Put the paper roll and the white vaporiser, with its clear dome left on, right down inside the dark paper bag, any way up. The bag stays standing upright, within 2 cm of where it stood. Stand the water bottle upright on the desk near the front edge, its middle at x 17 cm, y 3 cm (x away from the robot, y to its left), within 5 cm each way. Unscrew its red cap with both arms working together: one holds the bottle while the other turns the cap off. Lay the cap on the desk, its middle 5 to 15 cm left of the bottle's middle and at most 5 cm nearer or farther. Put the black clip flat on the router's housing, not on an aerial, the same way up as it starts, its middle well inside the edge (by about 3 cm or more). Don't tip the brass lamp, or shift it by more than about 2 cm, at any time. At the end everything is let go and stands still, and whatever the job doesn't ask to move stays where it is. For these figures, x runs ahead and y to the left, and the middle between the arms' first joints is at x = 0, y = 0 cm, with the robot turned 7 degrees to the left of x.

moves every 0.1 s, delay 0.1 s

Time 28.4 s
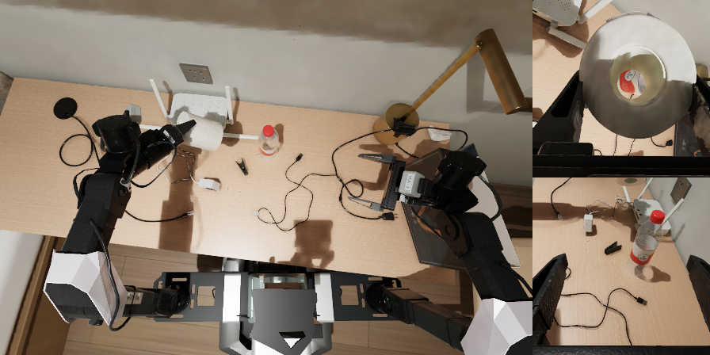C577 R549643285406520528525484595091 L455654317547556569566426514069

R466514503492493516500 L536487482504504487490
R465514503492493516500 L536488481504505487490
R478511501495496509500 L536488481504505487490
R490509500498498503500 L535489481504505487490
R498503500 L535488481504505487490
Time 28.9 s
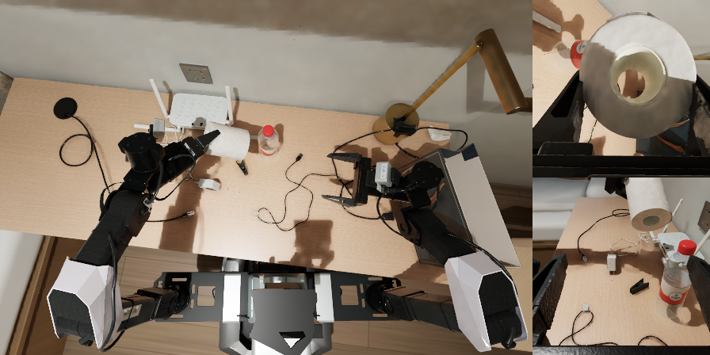C577 R536647286402501518518500598091 L472653310562542566548413510069

L535489481504505487490
R500503500 L536489482504504486490
R500503500 L535490482504504486490
R500503500 L535491481503505487490
L535492481503505487490
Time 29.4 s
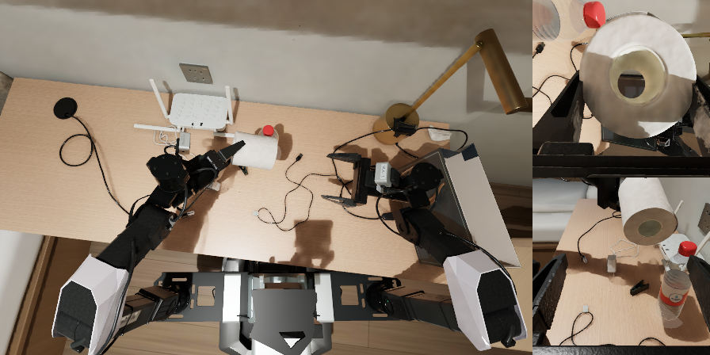C577 R535647286402500518518499598091 L490650302575523563525403504069

L522494488503503492490
L520496489502503493490
L520494490501502491490
L522494489502503491490
L514497493502502495490
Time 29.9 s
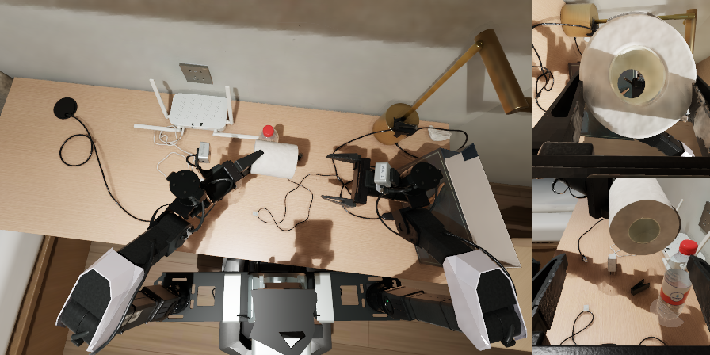C577 R535647286402500518518500598091 L501648297580510560511401501069

L511497494501502496490
L510495495501501495490
L510494495502501495490
L508495495502501495490
L507496495501501496490
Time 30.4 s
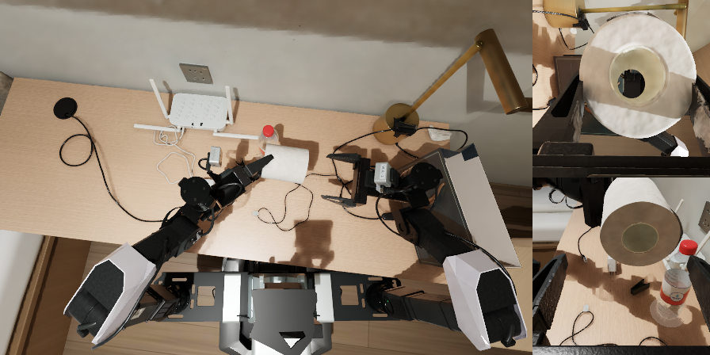C577 R535647286402500518518500598091 L506648295581504558505400501069

L507496496501501496490
L507494496501501496490
L507495496501501496490
L504495497502500497490
L501496499
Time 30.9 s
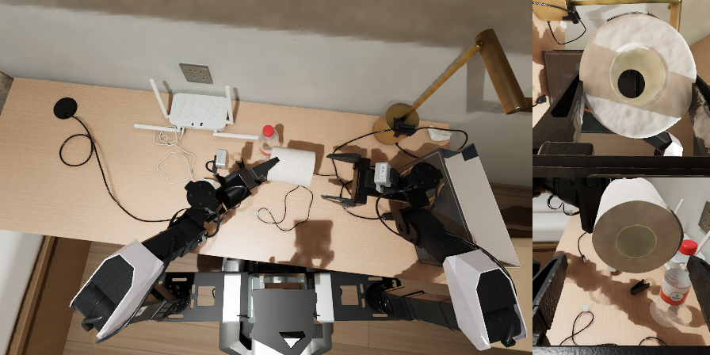C577 R535647286402500518518500598091 L509648293582501557501400501069

L499495499
L499494499
L499494499
L499494499
L499495500
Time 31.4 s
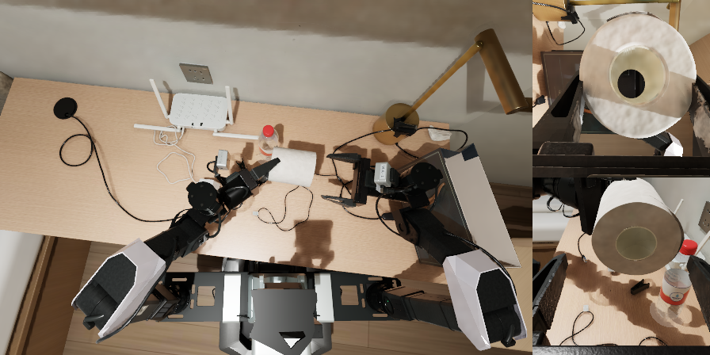C577 R535647286402500518518500598091 L510648293582500557500400500069

L499497500
L499498500
L499498500
L499498500
L499498500
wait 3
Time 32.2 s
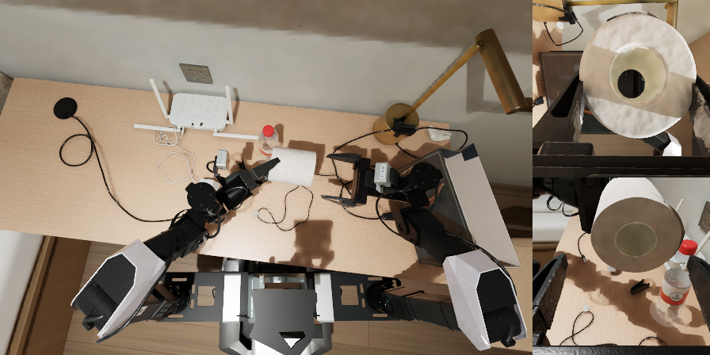C577 R535647286402500518518500598091 L510648293582499557499400500069

hold
R492500504
R486501508
R483501508
R490500505
R491498503
R491498502
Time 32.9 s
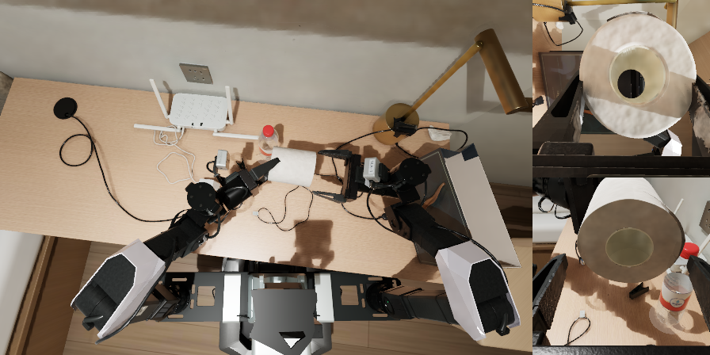C577 R531648289402501518518500598091 L510648293582499557499400500069

R490499502
R491499502
R492499502
R492498501
R492499501
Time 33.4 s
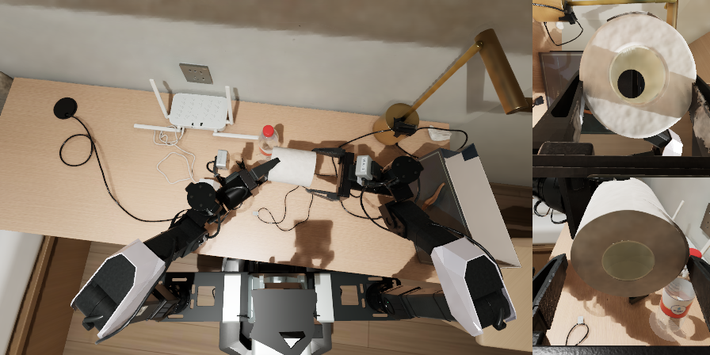C577 R527648290402501518518501598091 L510648293582499557499400500069

R495499501501500500460
R498499500501500500460
R499498500501500500460
R499499500501500500460
R499498500501500500460
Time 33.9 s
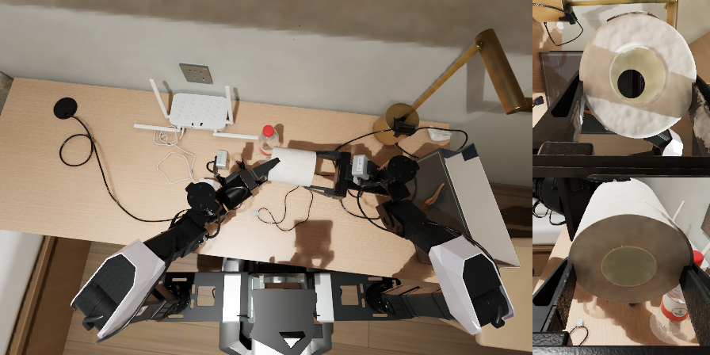C577 R525648290402501519519501598074 L510648293582499557500400500069

R499499500501500500460
hold
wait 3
L500501500499500500526
L500500500499500500526
L500500500500500500521
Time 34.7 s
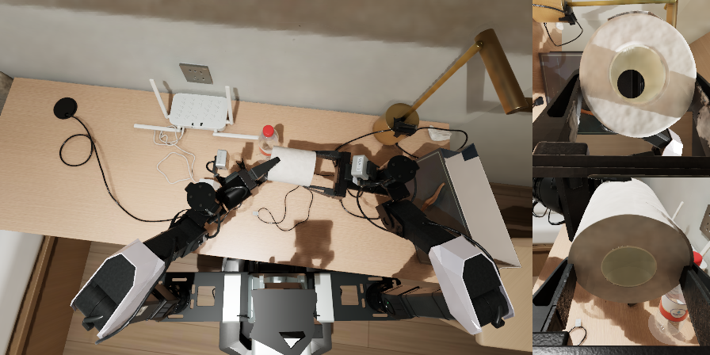C577 R525648290402501519519499598074 L509648293582499557499400500091

hold
hold
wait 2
L486501503
L472501505
R514496498503502494490 L462503509499498503500
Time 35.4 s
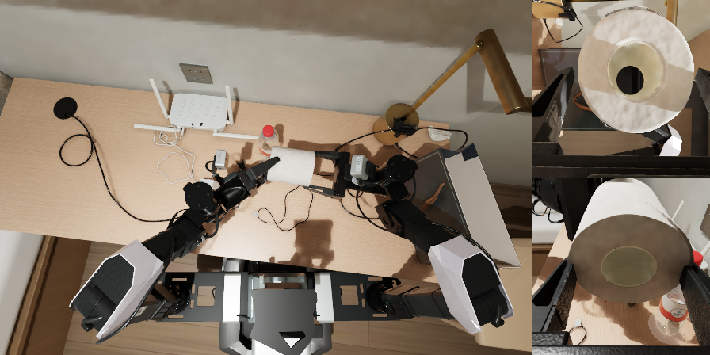C577 R525649290402501519519500598074 L506648293583500555500400500094

R527493496506504489490 L461504510499497505500
R535487495507505487490 L473513508498495512496
R535486494508505487490 L485521506497493517500
R535488495507506487490 L494523503496495518493
R535489495506506487490 L497521502496496518495
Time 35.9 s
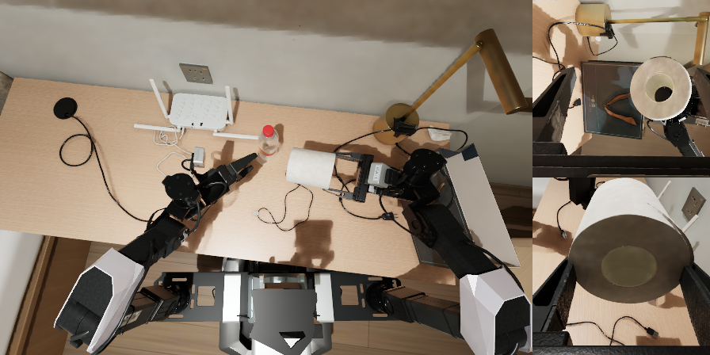C577 R539646288406520526523482596074 L494658297576521561522403506088

R535489495506506487490 L498522502496495518494
R535489496507506487490 L499523502496496518500
R535489496507506487490 L499525502495496518494
R535490496507507487490 L499526503495496519495
R535490495507507487490 L500528502495496519493
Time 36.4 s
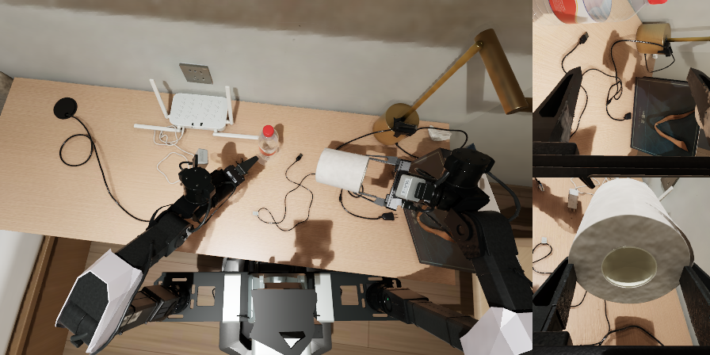C577 R555642286414535537524465591074 L492668298560546566549414515080

R535490495507506487490 L500529503495496519495
R535490495507506487490 L500530502494496519494
R535490496506507487490 L501530503494496519500
R535491496506507487490 L501530502495497519494
R535491496507506487490 L501531502494497519500
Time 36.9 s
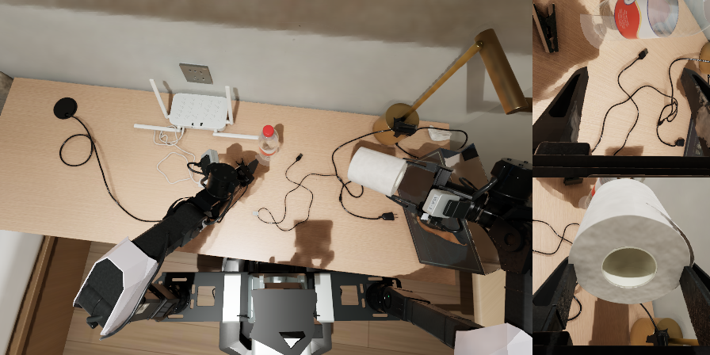C577 R571637283428548550522447582074 L489680300535567566572436527071

R535492496507506487490 L500532502494496519494
R535492496506507487490 L500532503494496520500
R536492496506507487490 L500533502494496520494
R536492496507507487490 L501533503494496520495
R536494496506507488490 L501534502493496520494
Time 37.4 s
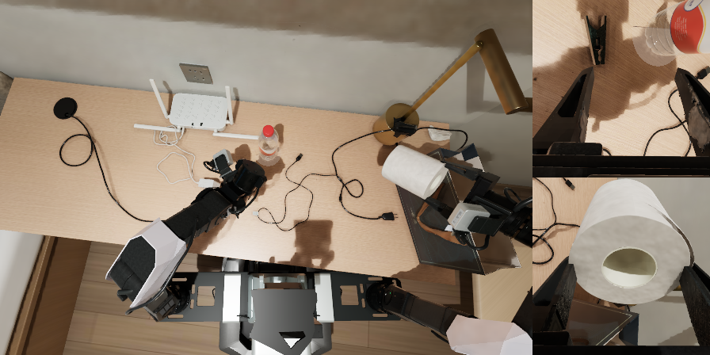C577 R588633281445555563514432572074 L487692302504578562586465538061

R536495495505506488490 L500534502493496520500
R537497496505506489490 L499535502494496520494
R537498497505506490490 L499535502494496520495
R536499496504506490490 L502526501495498513500
R536500496504506490490 L504516500497500505500
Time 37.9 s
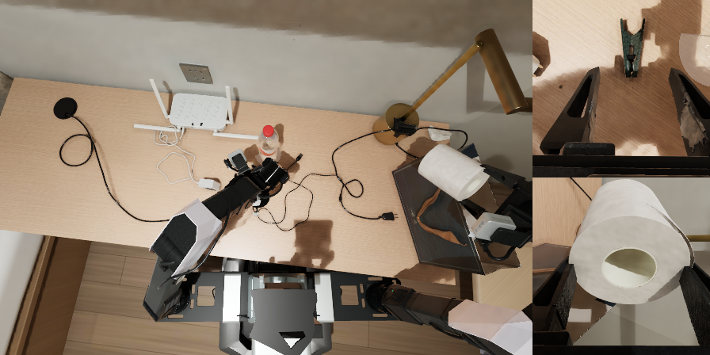C577 R606631279464558573503422563074 L485704303474580555588497548053

R533501496504505491490 L502507499
R529501496503504494490
R523501497502503495490
R513501498501502497490
R510501498500501498490
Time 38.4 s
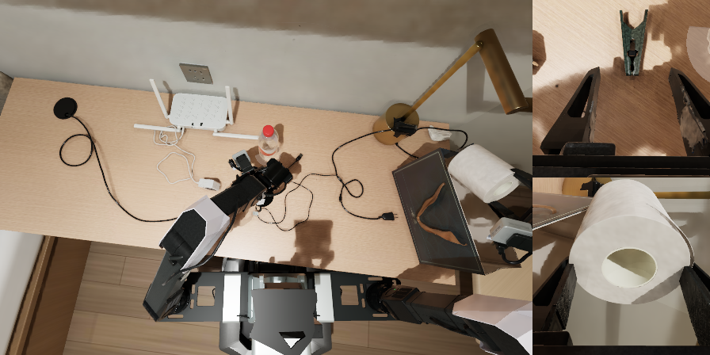C577 R620631278477557579496418558074 L486707303471580553588500548053

R511501498501501498490
R511500499501501498490
R510501499501501498490
R508501499
R508501499501501499490
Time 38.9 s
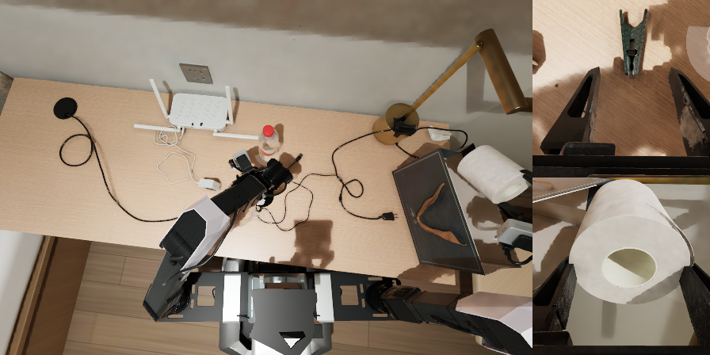C577 R625631278481557580493418556074 L486707303471580553588500547053

R508501499501502498490
R507501499
R504501499
R501501499
hold
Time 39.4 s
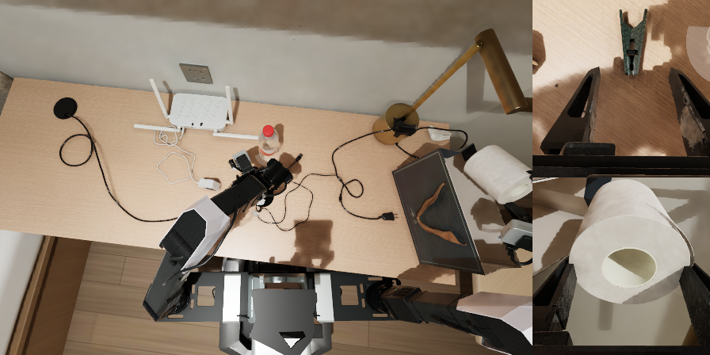C577 R628631277484556581491417555074 L486707303471580553588500547053

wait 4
R500516499492499499490 L496510506
R500530499484499497490 L493520512
R499537500481499497490 L489528514
R498537501481498498490 L488531515
R498536502481498498490 L491521509498500501460
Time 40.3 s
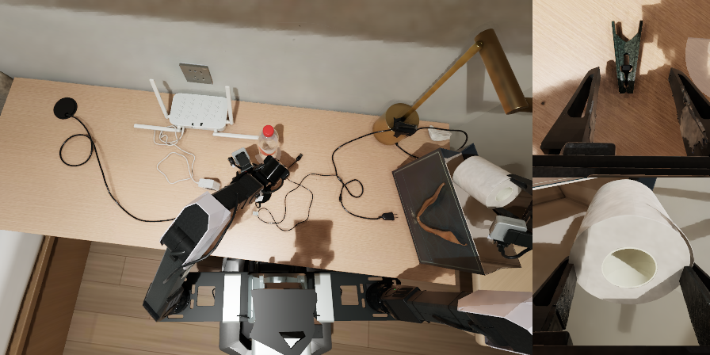C577 R628642276486572568488431571074 L485713307473579555588498547053

R497536503481498497490 L495511503499500501460
R497535505481498497490 L498504500499500501462
R497535505481498497490 L499501500499500500482
R498535507482498498490 L499501500500500500484
R497536508482498499490 L499501499500500500484
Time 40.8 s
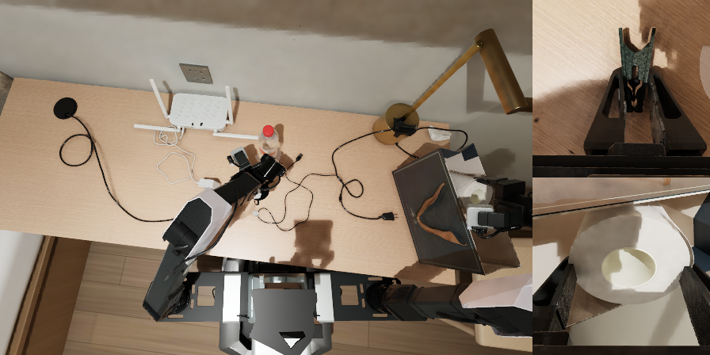C577 R628660277490591539484460590074 L483717309472579554588499547018

R498536509483498499490 L499500500500500500484
R497536510484498500490
R498534509488499500490
R498529507491499499490
R498523504493499499490
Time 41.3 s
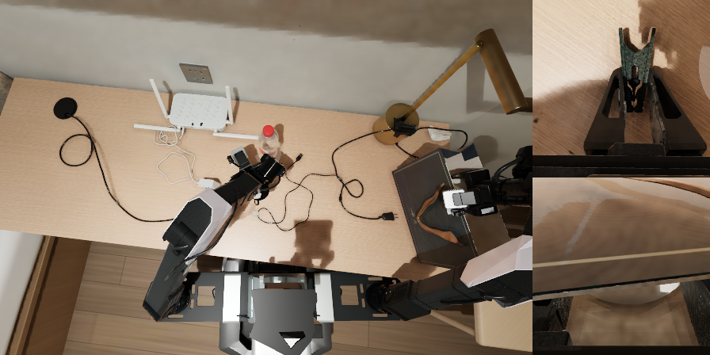C577 R627677281491599514482484597074 L483717309472579554588499547018

R498513502496499500490
R499511501497500500490
R499511501497500499490
R499512501497500499490
R499511501497500499490
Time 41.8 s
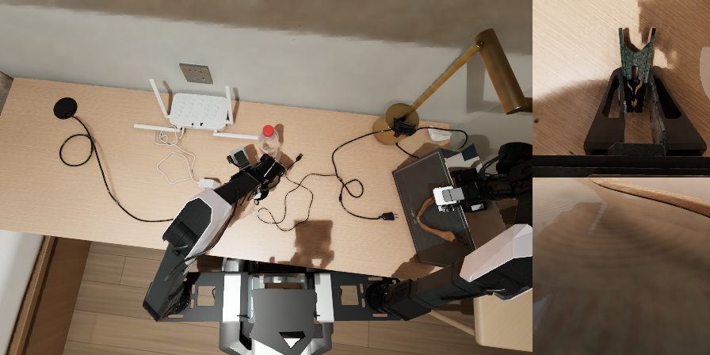C577 R627683282492599508481490598074 L483717309472579554588499547018

R499509501
R499508501498499500490
R499509501497499500490
R500509501
R499506501
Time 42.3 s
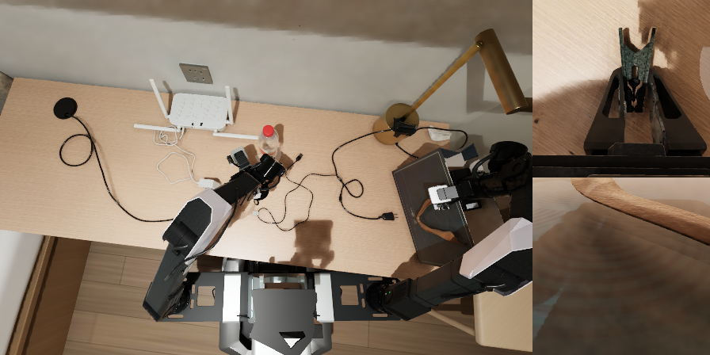C577 R627687282492600504480494598074 L483717309472579554588499547018

R499502500
R500501500
R500501500
hold
R500500500499500499521
R500500500500500499521
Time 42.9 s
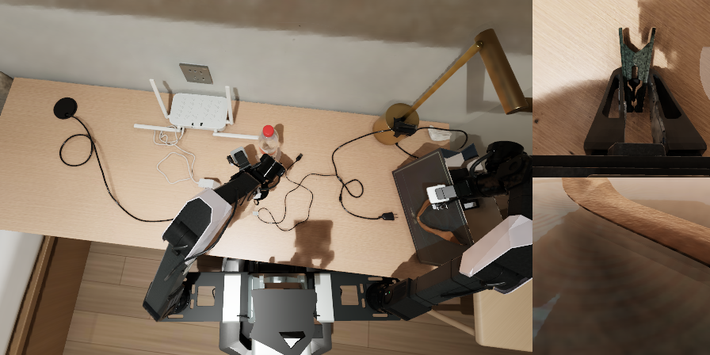C577 R627688282492600504480495598075 L483717309472579554588499547018

R500500500500500500517
hold
hold
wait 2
R500479497505501501500
R501458494510501502500
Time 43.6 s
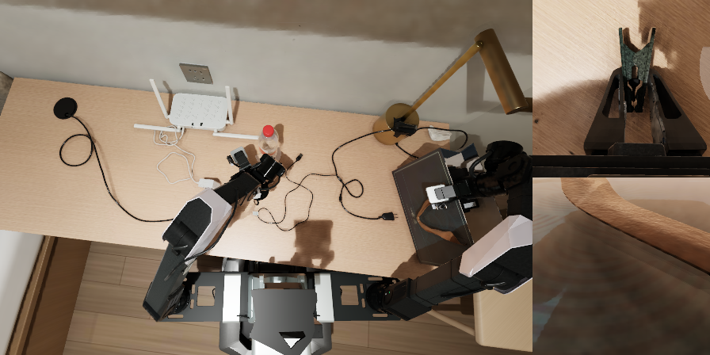C577 R626687282491600504480494598093 L483717309472579554588499547018

R503447492516501500500
R503449491519501499500
R503457490519502500500
R505462490518502500500
R507467490518502500500
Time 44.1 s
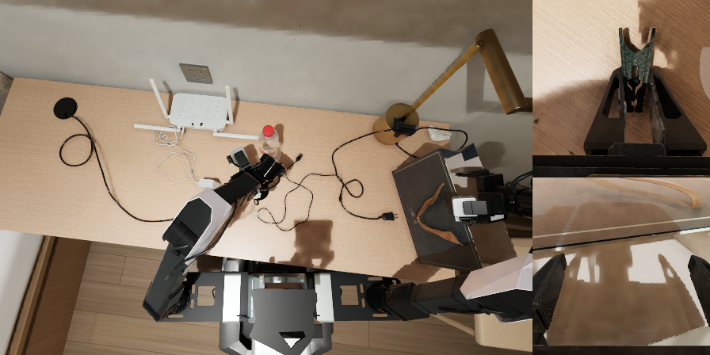C577 R627666278489595531482468593093 L483717309472579554588499547018

R508470491518502501500
R509472491517502501500
R510473491517502502500
R510473491517501502500
R510473490517502502500
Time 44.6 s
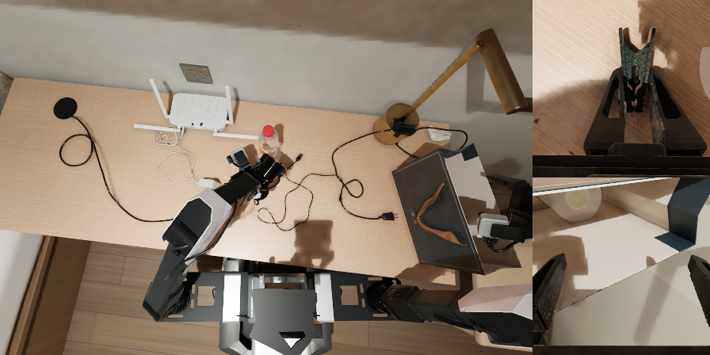C577 R630651275486580559484440578093 L483717309472579554588499547018

R507484494510502501500
R504495497502502499500
hold
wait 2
R484486505504500502500 L491480501
R468472509507501504500 L483460503500501500490
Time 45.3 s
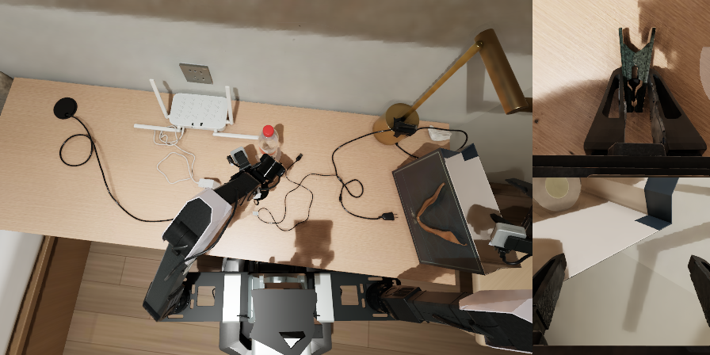C577 R631645274486571568489430571093 L482716308472580553589501546018

R460473508507500505500 L477457514501504499490
R460483505506500506500 L476463524503507497490
R477494502503500505500 L482479518503502498490
R476500501502500507500 L482488518503502499490
R470502502501502511500 L483492522501508500490
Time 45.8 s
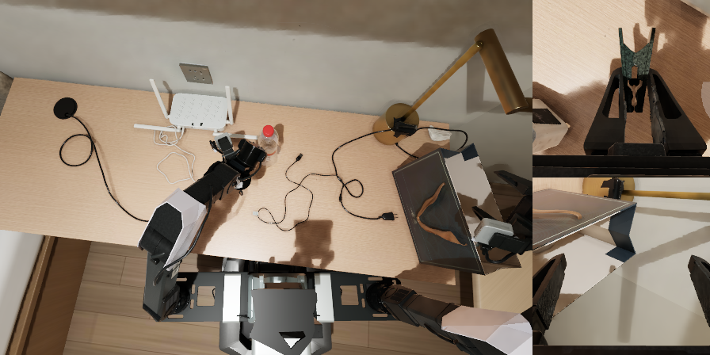C577 R616637276482564574497424565093 L473704315477580555592500539018

R460502501501501512500 L476493526501508499490
R460503502501501511500 L473491528502507499490
R462509504501500511500 L474490528502507499490
R462513506500500512500 L475491528502507499490
R464517507499500511500 L475491529502507500490
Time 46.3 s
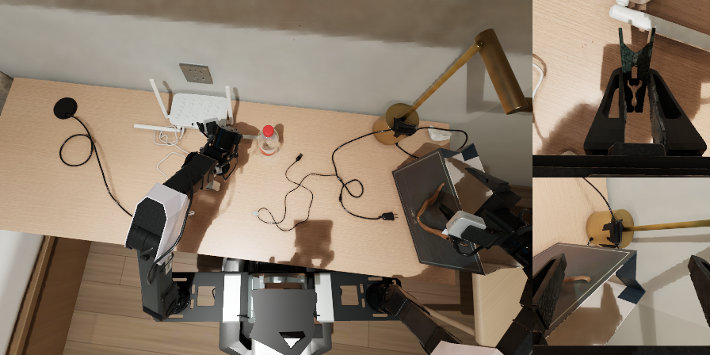C577 R598639279472558576521426564093 L463701327489581558598500519018

R465518508499499510500 L474492529502507500490
R466521509498499510500 L475495528501508500490
R467522510498499510500 L474496528500507500490
R467523510498500510500 L474496528500507500490
R468523509498500510500 L474497529500508500490
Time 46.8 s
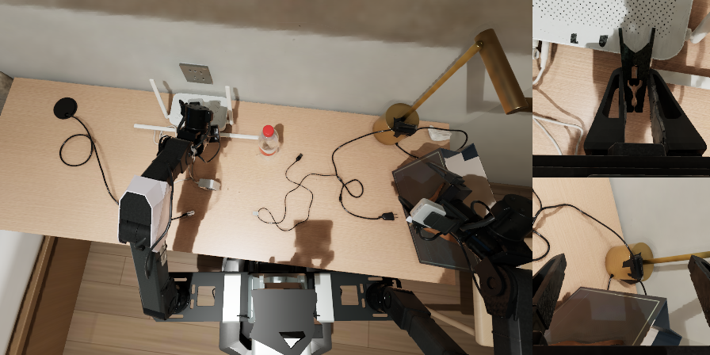C577 R584647284465554576535432565093 L453697339499580560600499504018

R467523509498499510500 L475502529500507501490
R468524510497500510500 L476506530500506501490
R468525510497500510500 L484517527500504500490
R469526510497500510500 L490527524
R469525510497500510500 L497533518
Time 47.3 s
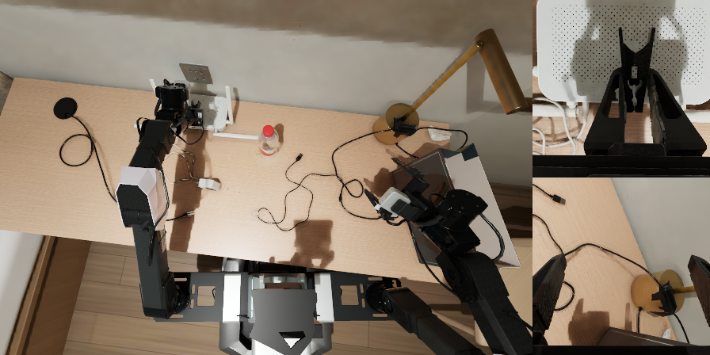C577 R567657290456548576550443565093 L443699353506578562600499492018

R469525510497500510500 L501534516
R469525510497501509500 L502522510
R470525510496501509500 L501511504
R469525509496500510500 L501504501
R470525510497501510500
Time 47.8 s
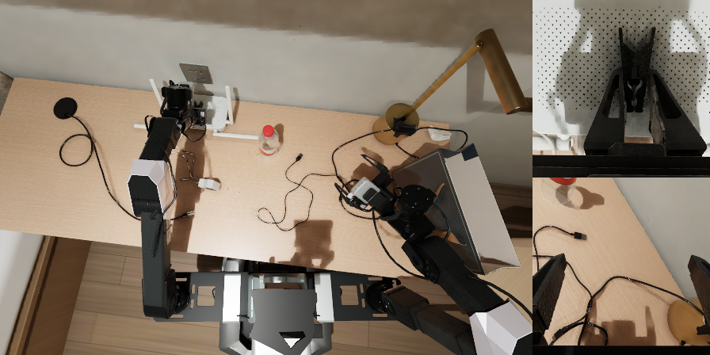C577 R554666295450543575560455566093 L443707357505580560600499492018

R470526510497501509500
R470526510497501509500 L502499501
R470526510497501509500
R470526510497501509500
R470526510497501509500
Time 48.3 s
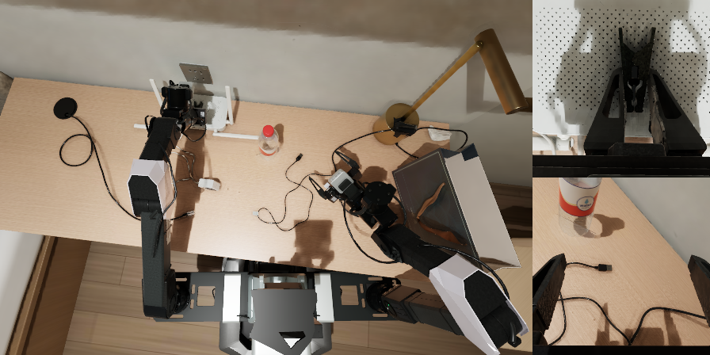C577 R540676301446536576570469565093 L443707357505580560600499492018

R471525509497501509500
R471525510497501510500
R471525510497501510500
R472524510497501508500
R476518508498501507500
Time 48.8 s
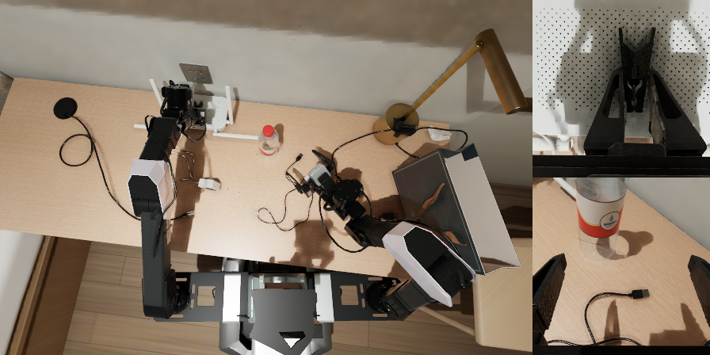C577 R526687306442530576576486564093 L443707357505580560600499492018

R481513507499501506500
R489507505500501504500
R491505504500501503500
R491506504500500503500
R490506504500500503500
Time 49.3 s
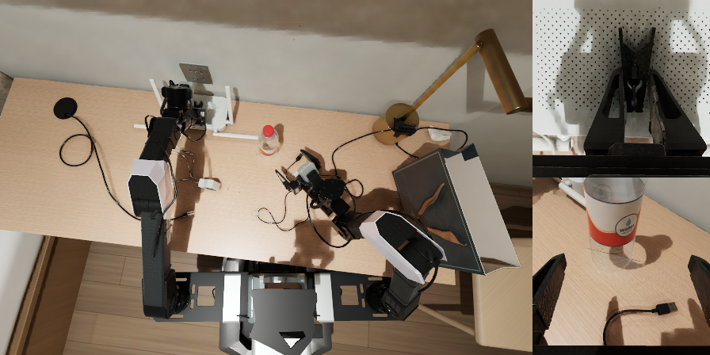C577 R518692309441527576578493562093 L443707357505579560600499492018

R492506503499500503500
R492504502
R493503503500501503500
R493504503
R493505502500500502500
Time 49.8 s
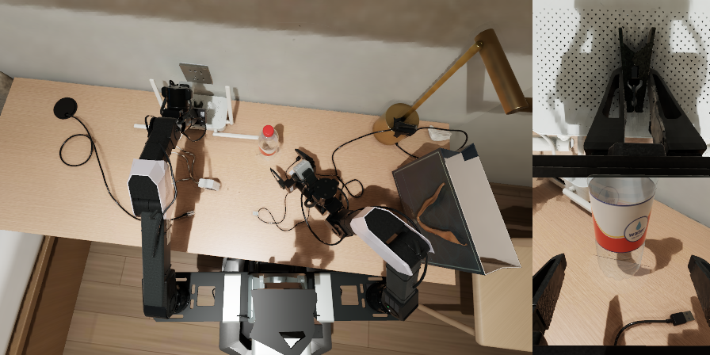C577 R514694311441525577579498562093 L443707357505579560600499492018

R496502502
R498501501
hold
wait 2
R491502510 L500500500500501500538
R483505520 L500500500500501500538
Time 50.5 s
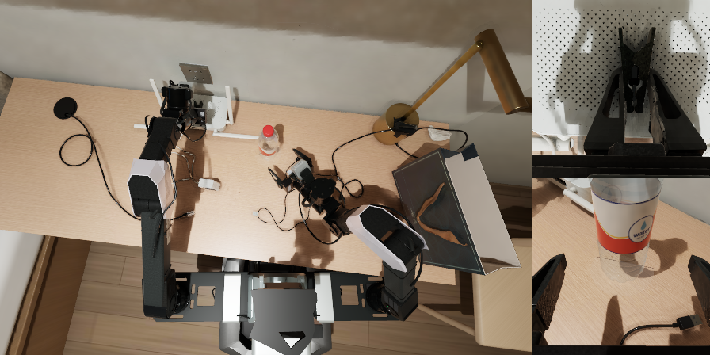C577 R513695312440524577579499562093 L443707357505579560600499492021

R479509525 L499500500500500500529
R479510526 L499500500500500500509
R480508525 L499488491
R483506521 L498479484
R487504517 L498471482
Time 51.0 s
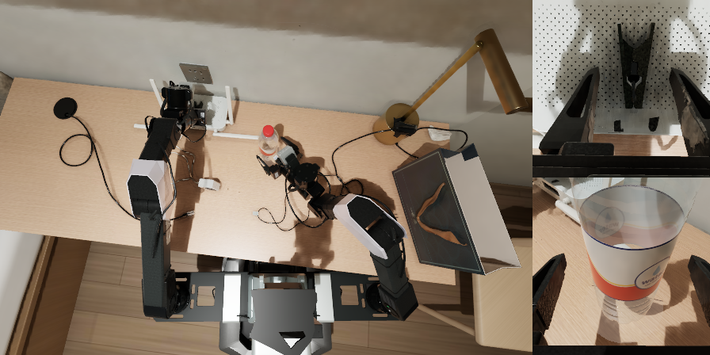C577 R503699324440523577579499562093 L443707354506581559600499492054

R493503510 L499473490
R498502504500500500460 L499477492
R500501501499500500460 L499482491
R500501500499500500460 L499485490
R500501500500500500460 L499485492
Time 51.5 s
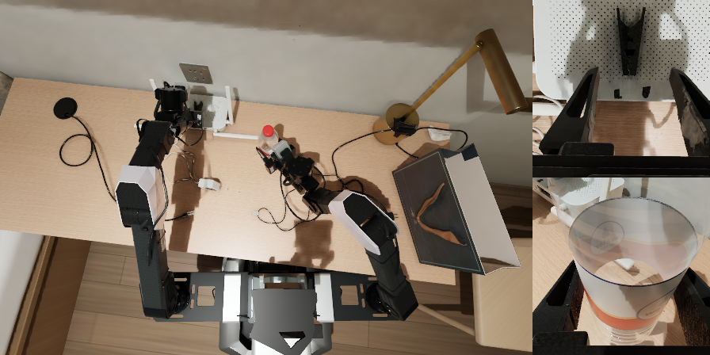C577 R501699326440523577579499562060 L443698350506580560600499491054

R500501500500500500460 L499487494
R500501500500500500460 L499489494
L499491494
L499491494
L498491494
